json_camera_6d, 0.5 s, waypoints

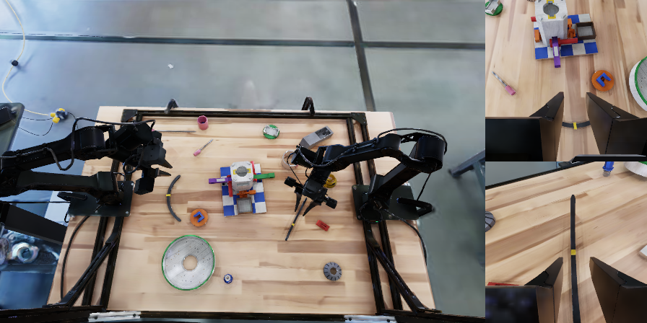R 197 167 987, -39 89 24, -87 -44 22, 25. L -230 27 893, 60 35 72, -2 91 -42, 21. Camera 1024, 1 -42 -91
{"right": {"position": [0.197, 0.167, 0.987], "rotation": [-0.299, 0.120, -0.947, -0.869, -0.445, 0.218], "gripper": 0.025}, "left": {"position": [-0.230, 0.027, 0.893], "rotation": [0.803, -0.234, -0.548, -0.021, 0.908, -0.418], "gripper": 0.021}}

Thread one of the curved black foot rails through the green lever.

{"right": {"position": [0.168, 0.231, 1.005], "rotation": [-0.290, 0.125, -0.949, -0.872, -0.443, 0.209], "gripper": 0.024}, "left": {"position": [-0.231, 0.027, 0.893], "rotation": [0.804, -0.233, -0.547, -0.021, 0.908, -0.418], "gripper": 0.021}}
